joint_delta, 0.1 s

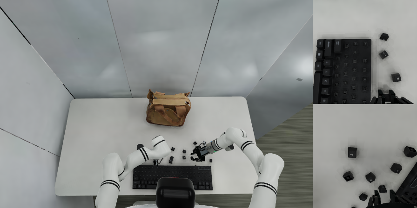R joints 48 88 -142 -47 -67 -64 -103, 319 -145 36, -13 48 -87, -96 -27 0, 27. L joints -59 -118 125 63 137 89 31, 301 79 23, 0 9 -100, 100 1 0, 16. Camera 67 53 1246, 43 2 -90, 2 -100 -1

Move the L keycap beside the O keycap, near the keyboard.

R501500500501500499499501 L499498500499501498500485
